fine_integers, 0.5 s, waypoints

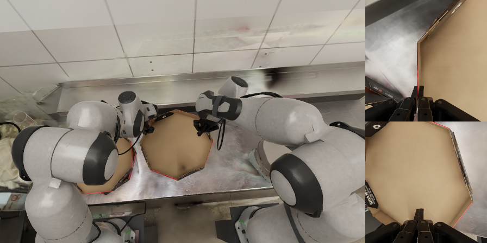R 408 -103 243, -17 37 -91, -6 -93 -36, 1. L 479 172 137, -2 -4 -100, -44 -90 5, 4. Camera 28 1 1213, 42 -3 -91, -8 -100 -1
40799,-10276,24329,-27514,421,2546,55,47916,17188,13676,30156,-6970,-185,413

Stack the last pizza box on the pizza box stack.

40830,-10291,24324,-27514,431,2547,6,46184,37015,14199,30404,-6351,-60,0
